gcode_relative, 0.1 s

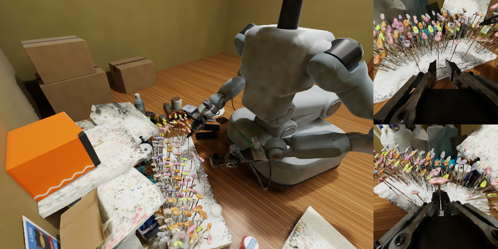R 355 -152 228, 80 26 -54, 31 -95 0, 3. L 288 72 204, 78 -41 -47, -47 -88 0, 22. Camera 642 532 890, -30 -73 -61, -92 38 0

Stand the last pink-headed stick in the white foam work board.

T1 G91 G1 X1.6 Y1.0 Z0.8 A0.0 B0.0 C0.0 S0.0
T2 G91 G1 X0.0 Y0.0 Z0.0 A0.0 B0.0 C0.0 S22.4
